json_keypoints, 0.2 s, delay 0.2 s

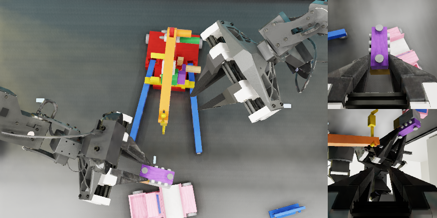R 27 -57 223, -36 65 -67, -88 -48 0, 20. L -75 36 113, -20 -79 -58, -98 19 8, 22. Camera -149 -10 780, 27 2 -96, 3 -100 -1
{"right": {"points": [70.1, -135.5, 303.4, 45.2, -47.7, 222.8, 9.7, -67.0, 223.0]}, "left": {"points": [-51.0, 130.8, 182.8, -95.3, 40.2, 114.6, -54.3, 32.4, 111.3]}}

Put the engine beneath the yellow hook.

{"right": {"points": [70.1, -135.4, 303.6, 45.6, -47.5, 223.0, 9.8, -66.9, 223.1]}, "left": {"points": [-9.8, 167.2, 171.4, -32.0, 66.2, 109.7, -12.1, 64.2, 109.2]}}
